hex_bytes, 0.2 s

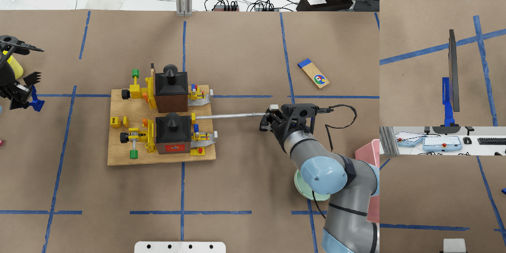R 269 706 307, -5 65 76, 100 1 6, 24. L -503 676 323, -5 98 -20, 97 0 -24, 13. Camera 796, 1 94 35, 100 -1 0

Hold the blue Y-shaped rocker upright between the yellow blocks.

80373D7FB800800800FF97F3A4D7BD7EE808762FFF
